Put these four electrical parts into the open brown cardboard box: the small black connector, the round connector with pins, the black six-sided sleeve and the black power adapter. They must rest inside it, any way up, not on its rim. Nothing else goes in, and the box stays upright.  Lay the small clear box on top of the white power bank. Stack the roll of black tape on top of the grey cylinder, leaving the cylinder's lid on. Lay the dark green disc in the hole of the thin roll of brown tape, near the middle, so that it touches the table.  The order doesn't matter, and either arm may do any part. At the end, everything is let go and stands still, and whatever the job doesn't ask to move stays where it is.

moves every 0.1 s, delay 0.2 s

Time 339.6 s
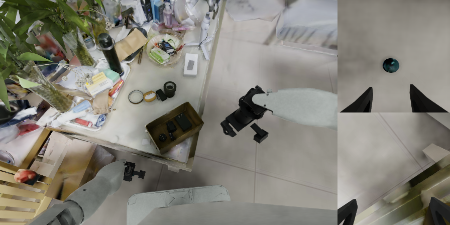C563 R568662314500600500418500442089e659572268 L441779282499600499479499402046e418639218 E494563

L503502501
L503502501
L502502501
L502502501
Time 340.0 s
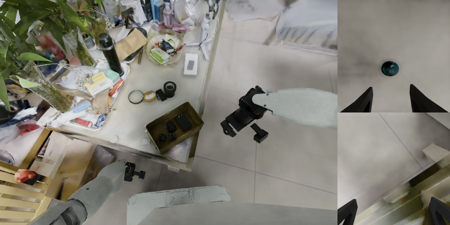C563 R568662314500600500418500442089e659572268 L441780281498600499479499402046e419639219 E494563

L502502500
L502502500
L502502500
L501502500
hold
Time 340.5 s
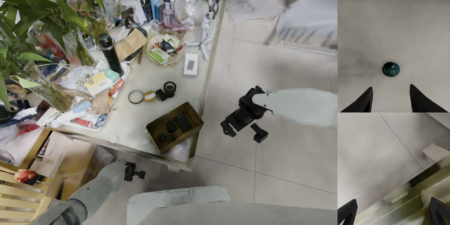C563 R568662314500600500418500442089e659572268 L441780282499600499478499402046e420639219 E494563

L499502499
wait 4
L501511500501501499500
L503520500
L504521498
L508518501
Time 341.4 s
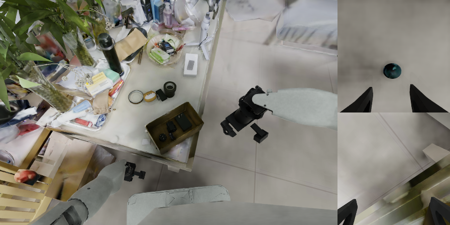C563 R568662314500600500418500442089e659572268 L440783281499600500477500403046e422640220 E494563

L506513502
L504510503
L502506502
L499504500
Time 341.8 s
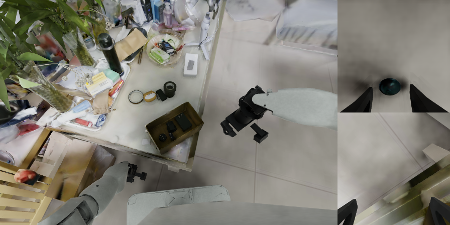C563 R568662314500600500418500442089e659572268 L443788281500600500477500403046e429642223 E494563

L501502501
hold
L501501501
L501501501
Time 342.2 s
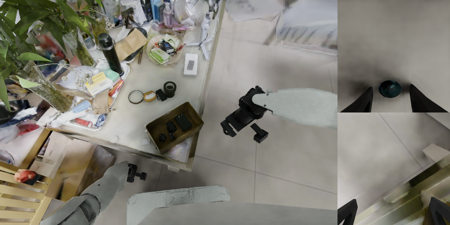C563 R568662314500600500418500442089e659572268 L442789281500600500477500403046e430643224 E494563

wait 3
L500502500
L500502500
L501502500
L501502500
L501502500
L501503501
L500504500
L500504500
L501505500
L500506500
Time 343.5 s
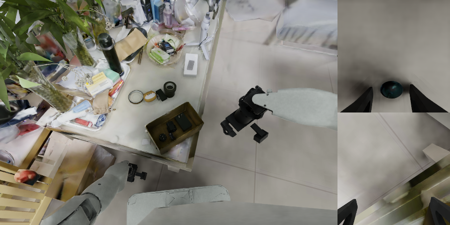C563 R568662314500600500418500442089e659572268 L442789282500600499477499403045e431643225 E494563

L500505501
L500505502
L499504502
L498504502
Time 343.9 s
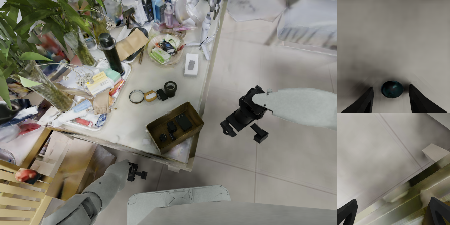C563 R567662314500600500418500442089e659572268 L443789282500600498477498403045e431643225 E494563

L498504502
L498504501
L498504502
L500504504
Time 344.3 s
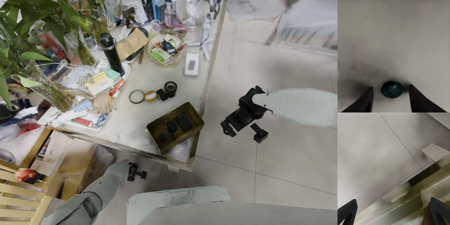C563 R568662314500600500418500443089e659572267 L443789282500600497476497403044e431643226 E494563

L501504505
L501504506503499500500 B499501505
L502504506503500500500 B499501507
L503505507504500500500 B499501509
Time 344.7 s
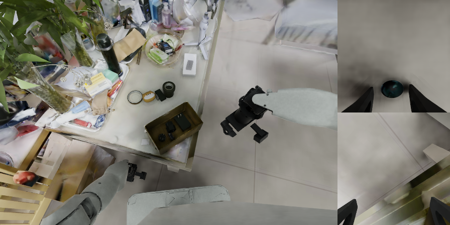C563 R568662314500600500418500443089e659572267 L442789281500600496476496403044e431643225 E494563

L504505508504499500500 B499501511
L505505508504499500500 B499501513
L506505509504499499500 B499501514
L506505509505499499500 B499501515
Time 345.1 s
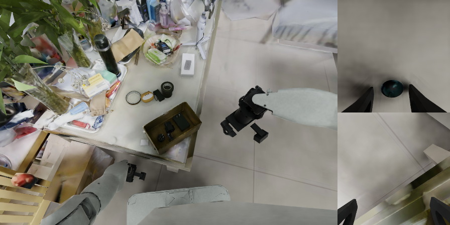C563 R568662314500600500418500442089e659572268 L441789280499600495476495403044e430642225 E494563

L507505510505500499500 B499501515
L507505510505500499500 B499501516
L507505510505499499500 B499501517
L507505510505499499500 B499501518
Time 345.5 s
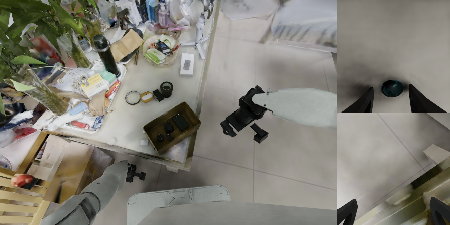C564 R563663309500600500418500443089e655573262 L436790276499600495476495403044e425643221 E494563

L507506510505499500500 B499501520
L507506511505499500500 B499501521
L507506511505499499500 B499501524
L508506511505499499500 B499501526
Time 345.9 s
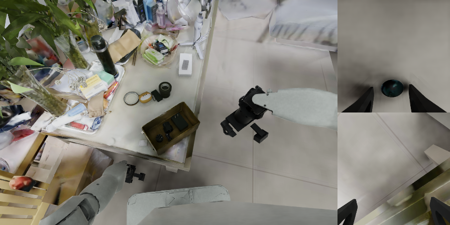C564 R564663309500600500418500443089e655573262 L435790275498600495476495403044e424643220 E494563

L510507512505499499500 B499501527
L510507512504500499500 B499501529
L511507512505500499500 B499501531
L512508512505499499500 B499501533
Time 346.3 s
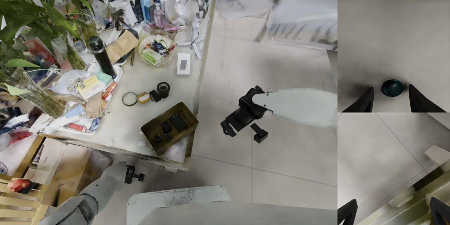C564 R570666310500600500418500443089e661576263 L440792274498600494477494403044e430646220 E494563

L513508513505499499500 B499501535
L514508514505500498500 B499501537
L515508515506500498500 B499501539
L515508516506500498500 B499501541
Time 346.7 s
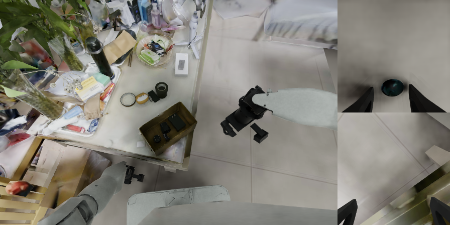C564 R570666310500600500418500443089e661576263 L439792273497600493477493403044e430645219 E494563

L516508517506500498500 B499501542
L517508517506500498500 B499501544
R500502500 L517508518506500498500 B499501545
L518508518506500498500 B499501546
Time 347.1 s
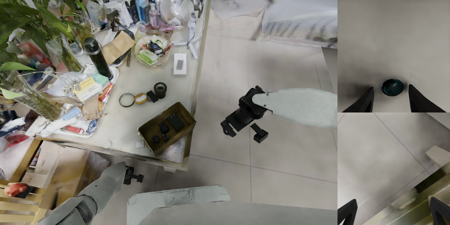C564 R570666310500600500418500442089e661576263 L439792272497600493477493403043e430645219 E494563

L519508519507500497500 B499501548
L520508520507500497500 B499501550
L520508521507500497500 B499501551
L520508521507500497500 B499501552
